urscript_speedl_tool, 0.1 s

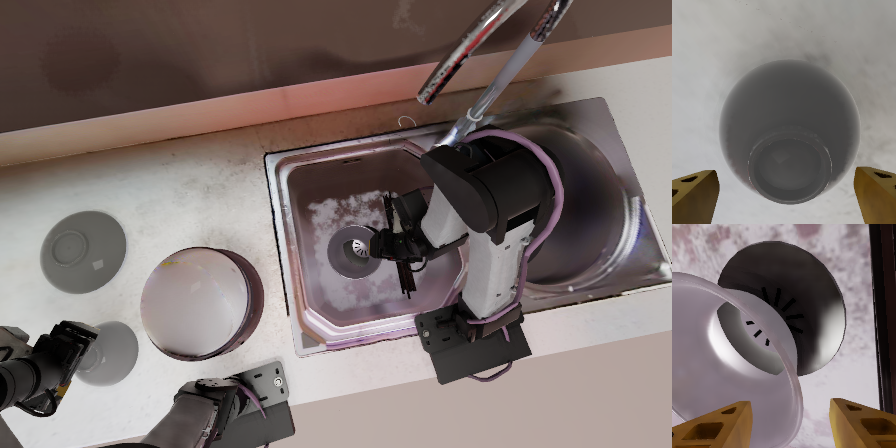R 115 827 128, -38 93 1, 92 38 -5, 39. L -438 619 -90, -15 99 5, 39 1 92, 70. Camera 699, 0 97 23, 100 0 0

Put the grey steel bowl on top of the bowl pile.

speedl(in_tool([0.000, 0.009, 0.029, 0.00, 0.00, 0.00]), a=5) # right
rq_move(147) # right
speedl(in_tool([0.002, 0.002, 0.021, 0.00, 0.00, 0.00]), a=5) # left
rq_move(69) # left
